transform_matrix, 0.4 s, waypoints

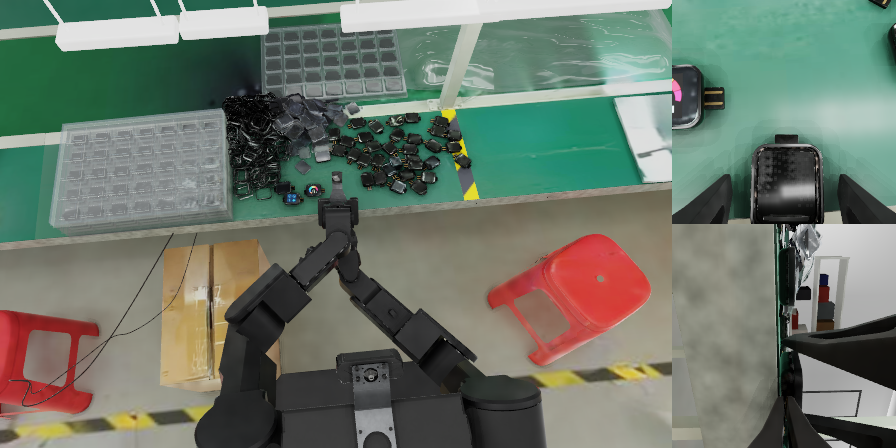R 532 6 3, 100 8 0, 0 -1 100, 2. L 563 5 16, 59 -5 -81, -7 -100 1, 57. Camera 36 41 1165, 38 -2 -92, -9 -100 -2
right matrix: -0.077 -0.001 0.997 0.532 0.997 -0.014 0.077 0.006 0.014 1.000 0.002 0.003; gripper: 0.002
left matrix: 0.807 -0.068 0.586 0.563 -0.049 -0.998 -0.048 0.005 0.588 0.010 -0.809 0.016; gripper: 0.057

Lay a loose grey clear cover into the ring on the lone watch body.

right matrix: -0.076 0.004 0.997 0.531 0.997 -0.004 0.076 0.006 0.004 1.000 -0.004 0.003; gripper: 0.000
left matrix: 0.803 -0.069 0.592 0.572 -0.050 -0.998 -0.049 0.009 0.594 0.009 -0.804 0.045; gripper: 0.058
